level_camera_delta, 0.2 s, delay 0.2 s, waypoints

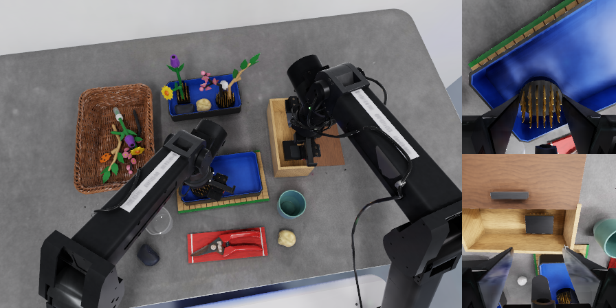R 146 630 279, -9 99 5, 5 6 -100, 64. L -73 712 188, 1 100 0, 93 0 -38, 56. Camera 743, 0 93 36, 100 0 0

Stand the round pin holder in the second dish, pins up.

R506506502495498490499 L500500500499500500460
